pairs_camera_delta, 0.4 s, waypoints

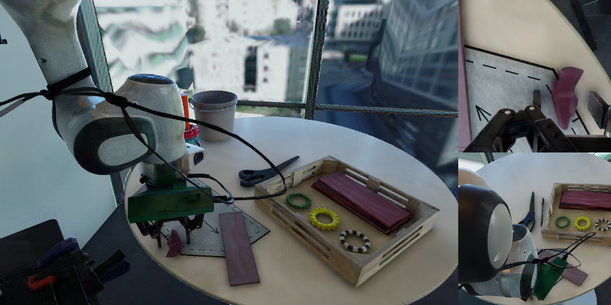R -117 188 602, 1 88 47, -98 10 -17, 53. Camera 463, -1 -88 -47

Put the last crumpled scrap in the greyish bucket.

position x=-1 y=-1 z=-1 rotation rx=+0.1 ry=+0.4 rz=+0.3 grip=-41
